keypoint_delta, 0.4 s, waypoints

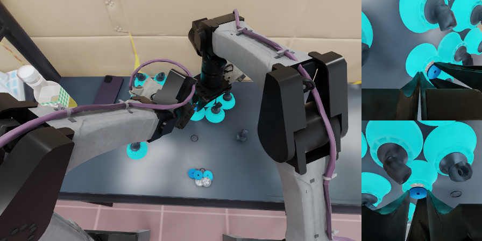R 42 535 323, 0 100 -3, 54 -3 -84, 23. L 12 540 300, 14 78 61, 56 -57 60, 0. Camera 578, -2 89 45, 100 2 0

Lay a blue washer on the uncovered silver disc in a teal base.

R501501501502500495497500504 L500502500499501499498501499
